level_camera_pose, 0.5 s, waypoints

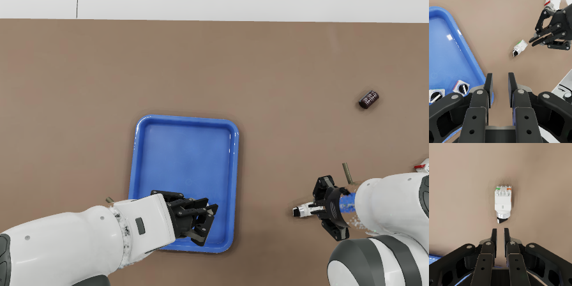R 237 770 -26, -17 98 -6, 23 -2 -97, 13. L -5 625 -19, 62 77 16, 72 -48 -49, 21. Camera 883, 1 99 16, 100 -1 0
R559692243483598494523498403013 L499656245562577516572452451021

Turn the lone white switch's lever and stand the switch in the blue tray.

R563710242499600500520500402064 L499656245562577516572452450021
